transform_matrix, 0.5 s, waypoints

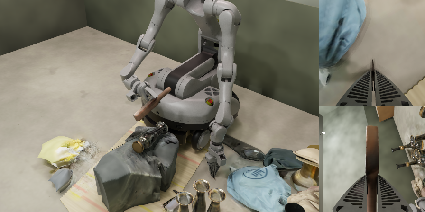R 523 148 532, 34 92 21, -20 29 -94, 27. L 324 416 16, 2 2 -100, 87 -49 1, 5. Camera 1588 1107 1470, -62 -55 -56, -66 75 0
right matrix: 0.918 -0.200 0.343 0.523 -0.279 0.289 0.916 0.148 -0.282 -0.936 0.210 0.532; gripper: 0.027
left matrix: 0.487 0.873 0.017 0.324 0.873 -0.487 0.020 0.416 0.026 0.005 -1.000 0.016; gripper: 0.005

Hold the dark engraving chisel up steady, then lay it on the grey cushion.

right matrix: 0.918 -0.200 0.342 0.523 -0.279 0.288 0.916 0.148 -0.282 -0.936 0.209 0.531; gripper: 0.000
left matrix: 0.486 0.874 0.013 0.321 0.874 -0.486 0.017 0.414 0.021 0.003 -1.000 0.023; gripper: 0.002
